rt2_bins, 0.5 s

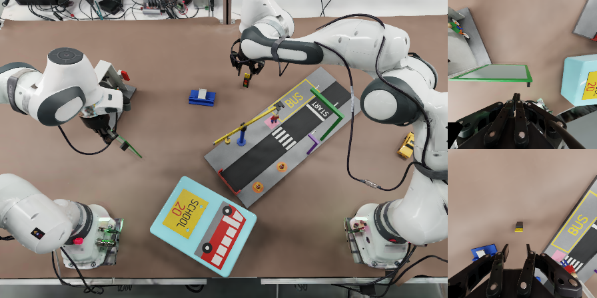R 577 -61 124, -11 5 -99, -35 -94 -1, 43. L 250 416 224, -17 12 -98, -59 -81 0, 0. Camera -80 21 1045, 34 1 -94, 0 -100 -1

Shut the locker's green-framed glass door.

0 128 128 126 128 128 127 127 128 128 128 128 128 128 255
